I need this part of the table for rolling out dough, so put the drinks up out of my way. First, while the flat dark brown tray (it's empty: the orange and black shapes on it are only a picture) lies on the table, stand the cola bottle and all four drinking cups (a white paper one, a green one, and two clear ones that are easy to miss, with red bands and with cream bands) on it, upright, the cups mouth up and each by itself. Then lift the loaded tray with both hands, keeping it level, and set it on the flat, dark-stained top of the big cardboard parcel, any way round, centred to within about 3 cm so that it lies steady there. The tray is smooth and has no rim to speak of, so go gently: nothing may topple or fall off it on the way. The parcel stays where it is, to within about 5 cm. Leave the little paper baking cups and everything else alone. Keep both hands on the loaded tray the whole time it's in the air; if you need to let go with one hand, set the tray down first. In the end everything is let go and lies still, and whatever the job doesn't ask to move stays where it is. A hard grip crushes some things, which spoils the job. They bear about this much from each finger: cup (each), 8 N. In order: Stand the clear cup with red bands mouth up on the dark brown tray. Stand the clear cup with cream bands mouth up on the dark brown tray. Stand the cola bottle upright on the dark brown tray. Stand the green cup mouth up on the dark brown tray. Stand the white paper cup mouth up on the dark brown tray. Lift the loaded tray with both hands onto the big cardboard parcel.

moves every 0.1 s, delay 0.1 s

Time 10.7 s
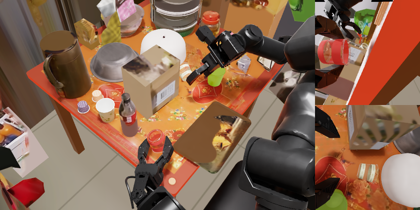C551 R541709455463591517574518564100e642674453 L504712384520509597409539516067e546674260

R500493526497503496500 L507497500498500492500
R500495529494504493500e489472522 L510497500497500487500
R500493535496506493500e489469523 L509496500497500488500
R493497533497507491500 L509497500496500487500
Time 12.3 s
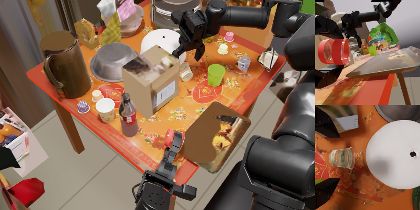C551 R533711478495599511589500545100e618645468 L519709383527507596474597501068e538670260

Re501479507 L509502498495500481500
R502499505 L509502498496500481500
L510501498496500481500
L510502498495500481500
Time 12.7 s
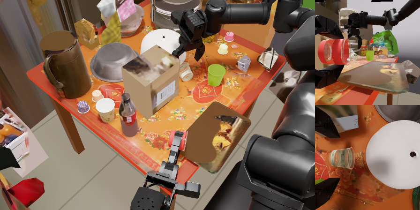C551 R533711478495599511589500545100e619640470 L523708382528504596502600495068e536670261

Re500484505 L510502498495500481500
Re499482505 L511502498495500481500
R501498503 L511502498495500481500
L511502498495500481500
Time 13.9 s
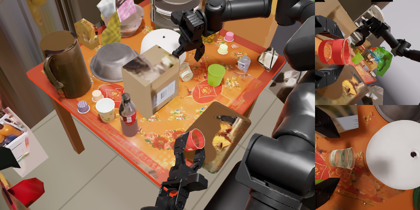C551 R533712478495599510589500545100e618633471 L536707381527497596578560480068e534669261

Re499489502 L523501499496499481500
L526501499496499480500
L526501499497498480500
L526501499497498480500
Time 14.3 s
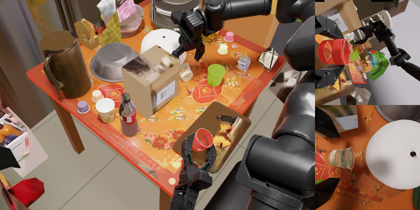C551 R533712478495599510589500545100e618632472 L543707381524495597590538480068e536668259

L526500500497498480500
L525499500497498480500
L522506500497499483500
L519513499498499486500
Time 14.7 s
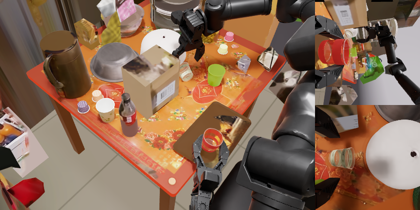C551 R533712478495599510589500545100e618631472 L554708382519493598598509482068e542670258

Re499493501 L510511500498499492500e514508501
Re499493501 L505510499499500497500
L499511500
L499512500
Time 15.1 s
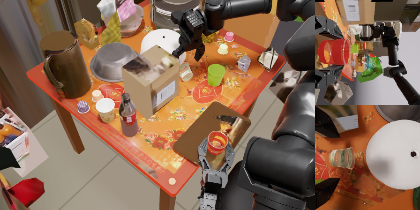C551 R533712478495599510589500545100e618630472 L556713381518493598598502482068e546673259

L499510500
L500508500
L500506500500500499500
L500505500
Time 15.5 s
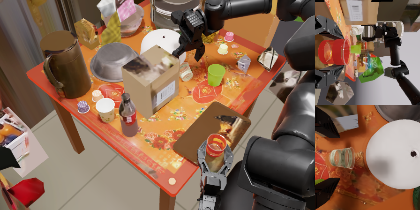C551 R533712478495599510589500545100e618630472 L556716381518493598598502482068e548675260

L500506500
L500506501
L500503501
hold
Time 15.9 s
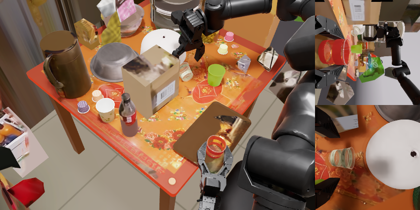C551 R533712478495599510589500545100e618629472 L557718382518493598598501482068e549677261

hold
hold
hold
L500500500500500499520
L500500500500500499520
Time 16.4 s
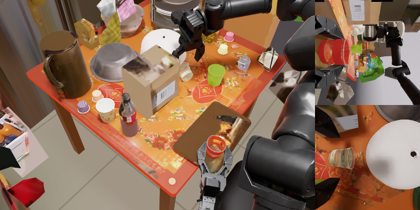C551 R533712478495599510589500545100e618629472 L557718382518493598598501482070e549677262

L500500500500500500516
L500500500500500500506
hold
hold
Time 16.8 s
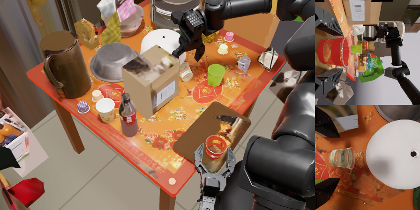C551 R533712478495599510589500545100e618629472 L557718382518493598598500482087e548676261

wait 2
R500509501 L496493487
R499519502 L492486474
R501518501 L493489477
R502520501499499499495 L487489483497501498500
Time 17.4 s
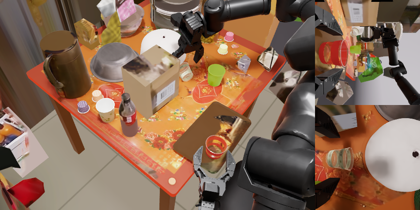C551 R533715479494599510589500545100e617631471 L555715376518493598598501482087e545672258

R500523502500499500495 L478486483496502496500
R502525503500500499495 L471488489495504496500
R501523501500500499495 L469491497494504496500
R501518502500499499495 L472493502495504497500
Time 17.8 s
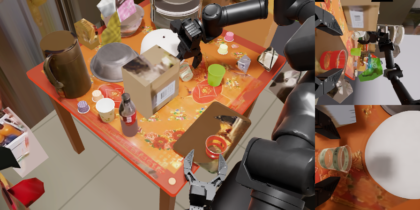C551 R532724480494599510589501546095e615634470 L544710370520498598598494480087e537663255

R502511500500499499495 L473493505495503498500
R501504501500500500495 L469494508494502498500
R500501500500500500495 L466493510494502499500
R501501500500500500495 L478495508496501500500
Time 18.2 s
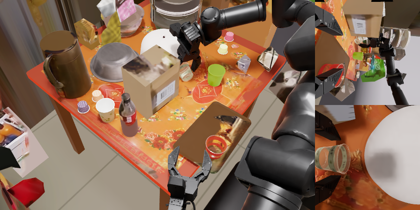C551 R533727480495599510589500547090e614635470 L532708372523505597597488477087e527655255

R501501501500500500495 L478494509496500502500
R501501501500500500495 L472495511494499502500
R501500501500500500495 L465491514493498503500
R501500500500500500495 L478493509495499502500
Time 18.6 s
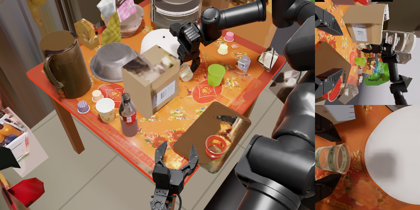C551 R533727480495599510589500546084e614635470 L521707376523513597597488479087e522650257

R500500500500500500495 L478493510496499503500e494491501
R500500500500500500495 L472495513494497504500e494490501
R500500500500500500495 L467491515494497505500
R500500500500500500495 L479493510496498503500
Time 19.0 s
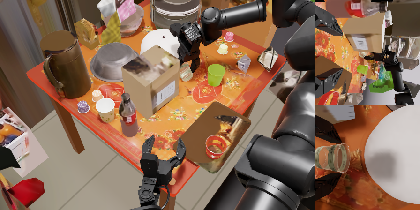C551 R533727480495599510589500546079e615635470 L510705381519522596598491483087e518645257

R500500500500500500495 L477493511495497504500
R500500500500500500495 L472494512493496504500
R500500500500500500495 L466489515493496505500
R500500500500500500495 L479493510496498503500
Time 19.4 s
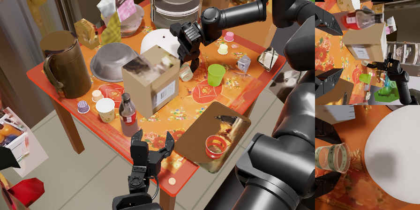C551 R533727480495599510589500546073e615635470 L499703385513531594599494488087e515641259

R500500500500500500495 L477492510496496503500
R500500500500500500495 L472495510493494502500
R500500500500500500495 L471491511493494503500
R500500500500500500495 L481493507496496503500
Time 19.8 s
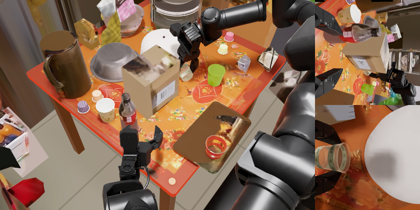C551 R533727480495599510589500546068e615635470 L489701389505539592600497496087e513639260

R500500500500500500495 L485495505497496502506
L485497504496495501506
L486495505496496501505
L489496504497497500500
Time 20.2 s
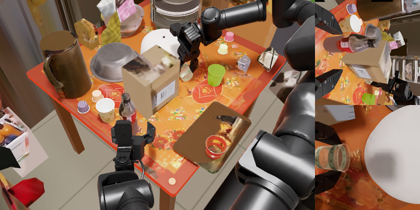C551 R533727480494599510589500546065e615635470 L481700391498546589600499503092e512639261

L491496504498497500500
L493498503
L494498502499498500500
L494499501498498501500
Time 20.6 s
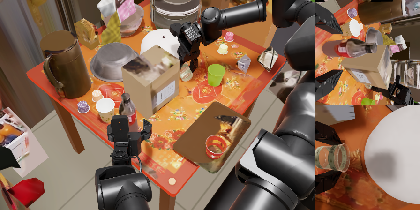C551 R533727480494599510589500546065e615635470 L478699392495547588600499506093e512639261

L494498502498498501500
L494497502498498500500
L497498502
L499498501
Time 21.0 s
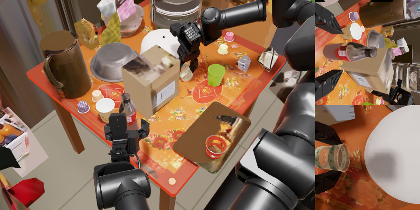C551 R533727480494599510589500546065e615635470 L476699392493550586600500509093e512640262

hold
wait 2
R502486496501499500495
R503473492501497501509
R505473482502493504500
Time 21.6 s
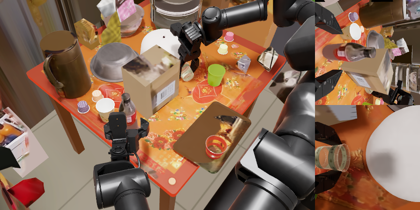C551 R534725478495599510588500548064e616634470 L476698393492550586600500509093e512640262

R510480475504490506495
R511488474503490504495
R512490473503490504495
R513490471504489505495
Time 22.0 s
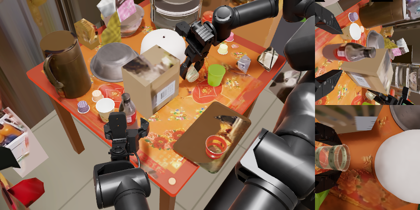C551 R537718469487598513581503559063e625632474 L476698393492550586600500509093e512640262

R514491468503489505495
R515493469504489507495
R515493468505487509509
R512496476502491506500
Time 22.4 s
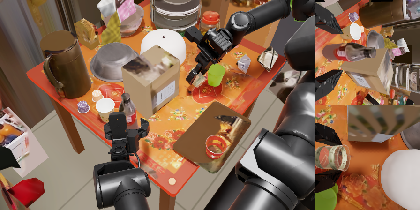C551 R543714456473595517568506573061e636632475 L476698392492550586600500509093e512640262

R510497480502492509500e525507499
R509496482504490513500e534508498
R512500479502490515500
R509500484502491516500
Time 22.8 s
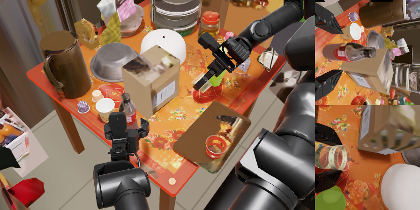C551 R546712449458589517557512581062e646634475 L476698392492550586600500509093e512640262

R512502487502491516500
R512502486502491516500
R512503487502492515500
R512504486502492515500
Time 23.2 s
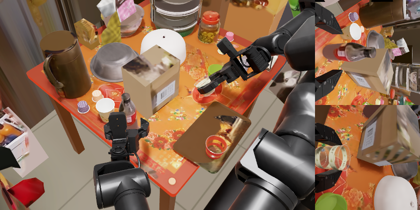C551 R548711444435575513541521589062e662634472 L476698392492550586600500509093e512640262

R512504487502492516500
R513506487502492515500
R513506488502492515500
R512506489502492515500
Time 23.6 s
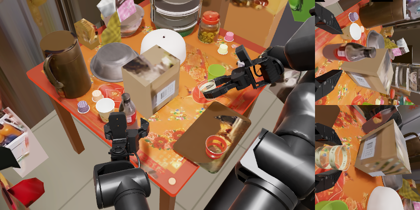C551 R551710438415553504521526594062e672636468 L476698392492550586600500509093e512640262

R512507489502491515500
R512506488503491515500
R514504482504492515500
R515503476504491515500
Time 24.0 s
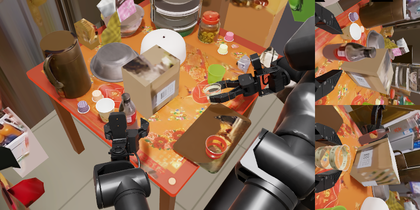C551 R554710434406534496504524597062e674639466 L476698392492550586600500509093e512640262

R518502471504491513500
R519500469506492511500
R515499475504494508500e502515493
R514498475504495507500e503513492
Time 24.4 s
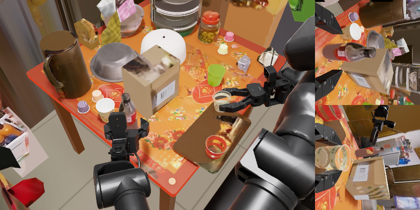C551 R561709422402516486488516598062e672646464 L476698392492550586600500509093e512640262

R515495473505495508500
R517495468505494509500
R510497481504497506500
R509503483503497505500
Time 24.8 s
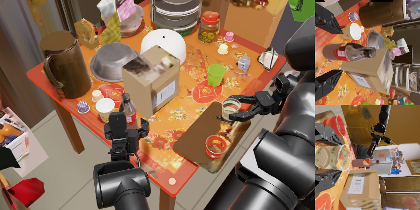C551 R567707411402507479479508598062e672652462 L476698392492550586600500509093e512640262

R509505482504497505500
R510507481503497505500
R505504490502498503500
R501508497
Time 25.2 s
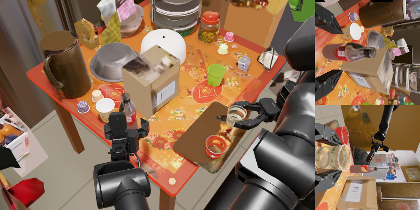C551 R571709404403501475475502597062e671656460 L476698392492550586600500509093e512640262

R500510500
R500510499
R500508499500500501500
R500507499
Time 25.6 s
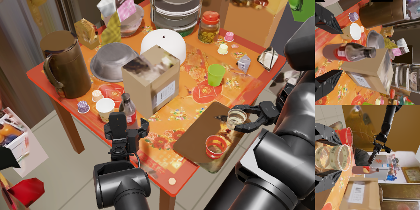C551 R572713403403501474474501597062e669659459 L476698392492550586600500509093e512640262

R500507499
R499506499501500501500
R499506499
R499504500
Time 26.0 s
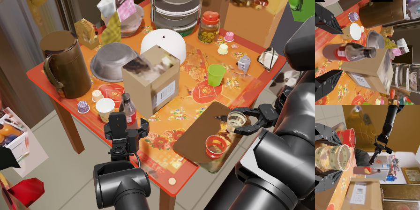C551 R572717402403501474474500597062e668662457 L476698392492550586600500509093e512640262

hold
hold
R499499501
R499499501
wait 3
R500499500500500501521
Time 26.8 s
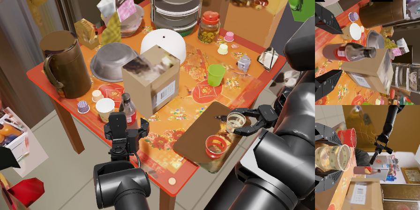C551 R572717402403500474474500597062e668663457 L476698392492550586600500509093e512640262

R500499500500500501521
R500500500500500500516
R500500500500500500506
hold
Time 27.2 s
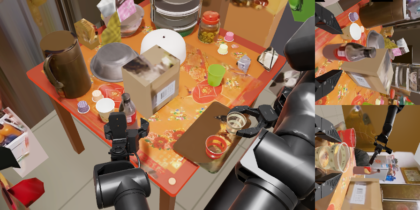C551 R572717402403500474474500597082e668662457 L476698392492550586600500509093e512641262

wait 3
R512492505 L500505509
R524484509500499499500 L499510518
R522487509 L499507517
R516486514502499497500 L497506517501500500495
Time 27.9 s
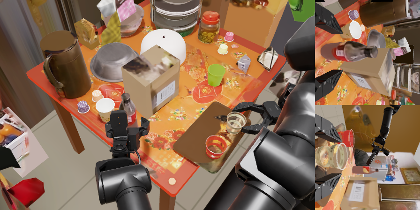C551 R577713405404500474474499596082e671657458 L476701396493550586600500509093e512647265

R514481521504498496500 L497510520501500501495
R510485518503499497500 L499508516501500500495
R503488521504499495500 L499507514
R500487527505497493500 L498508516
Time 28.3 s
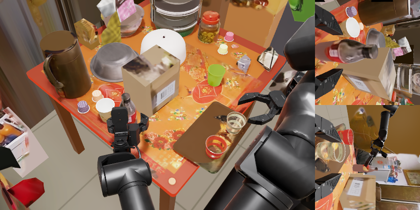C551 R582708411405508471470497595082e679644461 L475705403492550586600500509088e513656270

R500485532506498494500 L500509517
R498488532505497495509 L499504509500500500495
R495491535505496494509 L499500503500500500495
R494491540506497494508 L499500501500500500495
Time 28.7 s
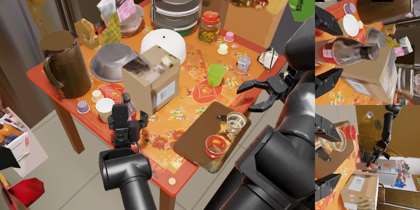C551 R582704425408520466465494593088e684631462 L475707407492550586600500509085e513660274

R496492525504499497500 L499500501500500500495
R497495525503498497500 L500500501500500500495
R499499529502496496500 L500500501500501500495
R498498541503497496500 L500500500500501500495
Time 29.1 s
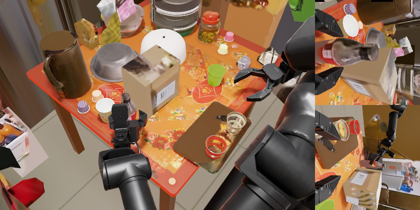C551 R581702434410525464461493592091e687625461 L475707407492550586600500509080e512660274

R498499527502498497500 L499500500500500500495
R497500527503498497500 L500500500500500500495
R498503531502496495500 L500500500500500500495
R497503540503497495500 L500500500500500500495
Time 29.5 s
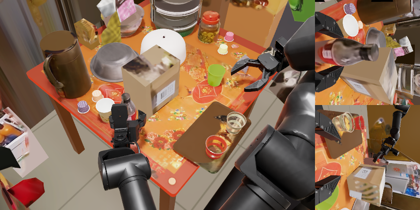C551 R580703447415533460455493589091e687622461 L475707407493550586600500509074e512660274

R497501527502498497500 L500500500500500500495
R496503526501497496500 L500500500500500500495
R495506530501496494500 L500500500500500500495
R493506536502496495500 L500500500500500500495
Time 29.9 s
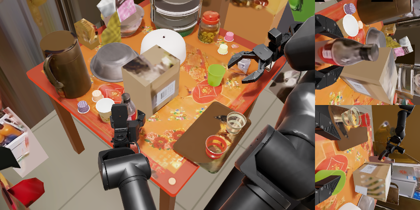C551 R580705457419539457451495587091e686623462 L475707407493550586600500509069e512660274

R494503525502497497500 L500500500500500500495
R494504521501497497509 L500500500500500500495
R495505518501497496509 L500500500500500500495
R494504519501498497508 L500500500500500500495
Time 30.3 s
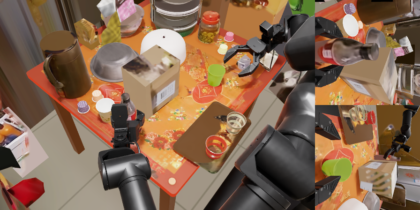C551 R579708467424544453447497584094e683626464 L475707407493550586600500509064e512660274

R495503515500498497500 L500500500500500500495
R496503512 L500500500500500500495
R496501509501499499500 L500500500500500500508
R498502507501498498500
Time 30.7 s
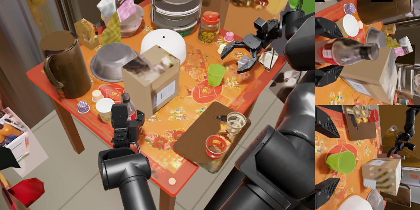C551 R577709473426548452445499583100e680628465 L475707407493550586600500509064e512660274

R498501507
R497501507
R497501506500499499500
R497501505
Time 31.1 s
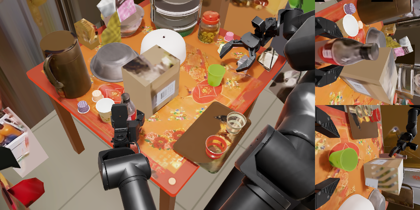C551 R577710476429550450443500582100e678629466 L475707407493550586600500509064e512660274

R497499504
hold
hold
hold
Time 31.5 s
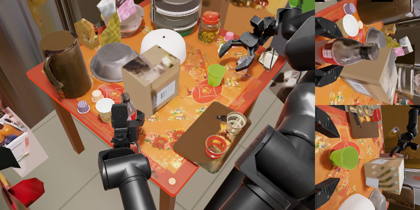C551 R576710477429550450443500582100e678630466 L475707407493550586600500509064e512660274

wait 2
L503489500500500500490
L505479500
L516478501502501502490
L525483501504502502490
L536494500503504500490
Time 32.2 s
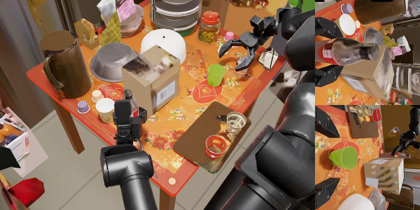C551 R576710477429550450443500582100e678630466 L479702407492549587600501508064e512657272

L537499499502504501490
L530498500502503501490
L531498500502504500490
L535498499502505501490e507501493
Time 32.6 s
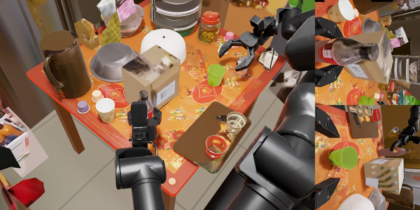C551 R576710477429550450443500582100e678630466 L493702407496547588600501503064e514656268

L532498499502505501490e507502494
L531496499501505500490
L533494500501506501490
L530495500501506501490
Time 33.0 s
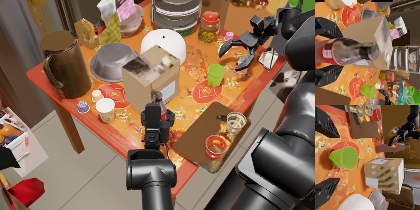C551 R576710477429550450443500582100e678630466 L506702406503546589600502496064e516655266

L532497499501507500490
L535496499501507500490
L532496499501506500490
L532496499500506501490
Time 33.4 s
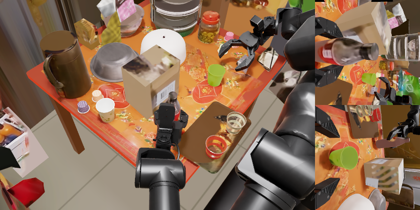C551 R576710477429550450443500582100e678630466 L517701406510546588599502488064e516655265

L535496498500507501490
L532495499501507500490
L531496499501507500490e505506499
L535497498500507500490
